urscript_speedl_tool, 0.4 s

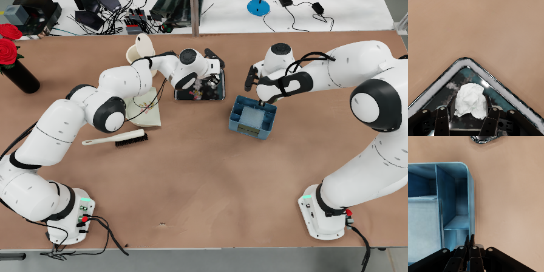R 270 1051 647, 0 100 0, 32 0 95, 3. L 48 1114 834, 31 88 34, 68 4 -73, 51. Camera 1141, 0 91 41, 100 0 0

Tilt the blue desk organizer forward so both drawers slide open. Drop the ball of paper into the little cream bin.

speedl(in_tool([0.000, -0.041, -0.097, -0.29, -0.03, 0.20]), a=5) # right
rq_move(254) # right
speedl(in_tool([-0.022, -0.016, -0.133, 0.00, 0.00, 0.02]), a=5) # left
rq_move(224) # left
